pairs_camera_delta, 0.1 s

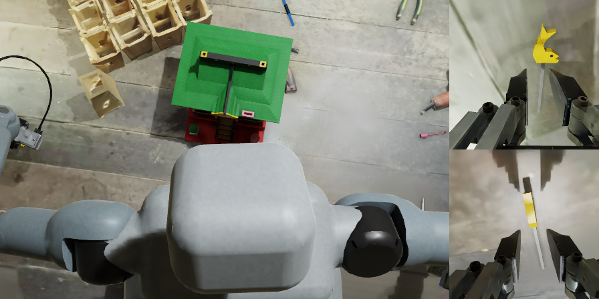R 614 268 1446, 8 -2 100, -96 -28 7, 27. L -634 -40 1512, -20 7 98, -38 92 -14, 21. Camera 1544, 0 -17 -99

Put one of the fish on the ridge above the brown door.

R: grip=-1 | L: position x=-11 y=+3 z=+7 rotation rx=-0.5 ry=-0.7 rz=-0.9 grip=-1
